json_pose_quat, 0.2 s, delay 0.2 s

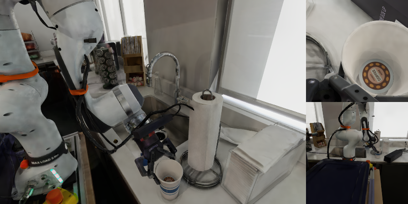R 353 -271 88, 19 -72 -66, -97 -25 -1, 83. Camera 195 -562 550, 35 80 -48, 90 -43 -8
{"arm": {"position": [0.353, -0.271, 0.088], "rotation": [0.248, 0.720, -0.560, 0.326], "gripper": 0.083}}

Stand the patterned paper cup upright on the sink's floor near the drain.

{"arm": {"position": [0.352, -0.273, 0.129], "rotation": [0.249, 0.721, -0.562, 0.319], "gripper": 0.082}}
